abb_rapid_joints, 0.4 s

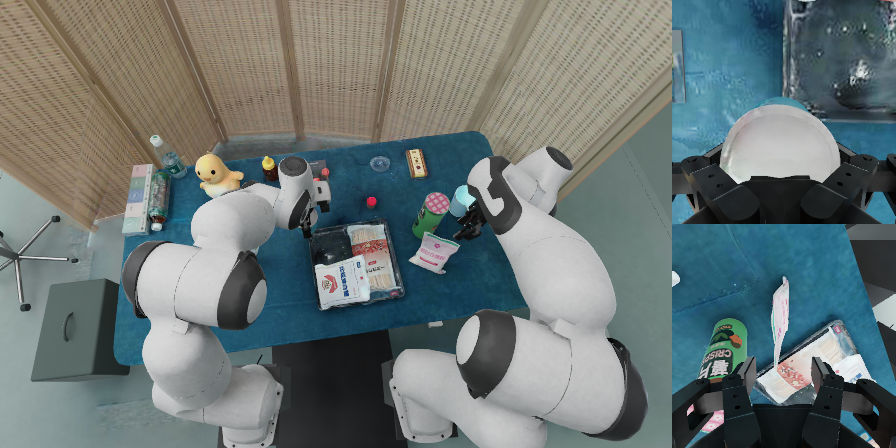R joints -13 -12 -12 -139 15 115 40, 393 -372 241, -6 34 -94, -87 44 22, 50. L joints -12 16 -6 -131 3 147 17, 502 81 96, 0 0 -100, -99 -14 0, 68. Camera 12 -8 1170, 40 -1 -91, -4 -100 -1
T_ROB_R: MoveAbsJ [-13.1,-11.5,-11.8,-139.2,15.4,115.2,40.4], vmax, fine, tool0;
T_ROB_R: g_MoveTo 50.0;
T_ROB_L: MoveAbsJ [-12.2,15.9,-5.9,-131.3,2.6,147.0,16.5], vmax, fine, tool0;
T_ROB_L: g_MoveTo 68.3;

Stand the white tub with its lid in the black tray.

T_ROB_R: g_MoveTo 49.9;
T_ROB_L: MoveAbsJ [-16.6,15.3,-8.0,-133.6,3.8,148.5,11.4], vmax, fine, tool0;
T_ROB_L: g_MoveTo 28.5;
